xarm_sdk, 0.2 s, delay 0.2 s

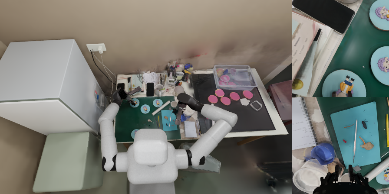R 396 -255 130, 1 1 -100, 28 96 1, 21. L 594 137 23, 17 -30 -94, -88 -47 0, 27. Camera -90 19 1364, 48 -1 -88, -6 -100 -2
right.set_servo_cartesian([395.7, -254.9, 130.3, 179.3, 0.3, 163.6])
right.set_gripper_position(252)
left.set_servo_cartesian([594.5, 137.3, 23.2, -179.9, -20.2, -61.7])
left.set_gripper_position(327)

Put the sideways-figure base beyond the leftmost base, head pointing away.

right.set_servo_cartesian([395.9, -255.2, 130.6, 179.3, 0.2, 163.6])
right.set_gripper_position(249)
left.set_servo_cartesian([592.5, 137.7, 27.5, -179.9, -20.2, -61.7])
left.set_gripper_position(280)
